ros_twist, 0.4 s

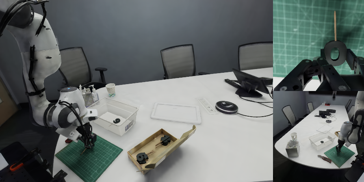R 412 36 45, 2 1 -100, -7 100 1, 42. Camera 125 -531 631, 72 52 -46, 55 -83 -9

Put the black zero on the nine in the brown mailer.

twist: {linear: {x: 0.069, y: -0.157, z: 0.132}, angular: {x: 0.01, y: 0.00, z: 1.56}}
gripper: {position: 0.002}
